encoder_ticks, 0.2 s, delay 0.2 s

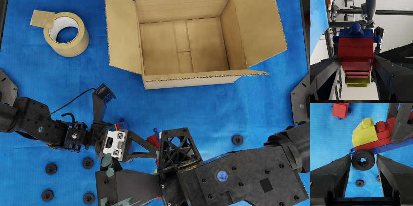R joints 21 21 -22 0 90 13, -167 -36 203, -1 2 -100, 99 14 -1, 27. L joints -19 14 46 -11 -61 -86, -126 1 159, -16 -99 -1, 2 -1 100, 31. Camera -135 11 681, 21 -2 -98, 1 -100 2
2286,2285,1798,2048,3069,2196,27,1836,2211,2573,1922,1357,1072,31

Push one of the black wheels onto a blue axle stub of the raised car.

2284,2295,1785,2047,3070,2205,17,1834,2208,2577,1923,1360,1077,20
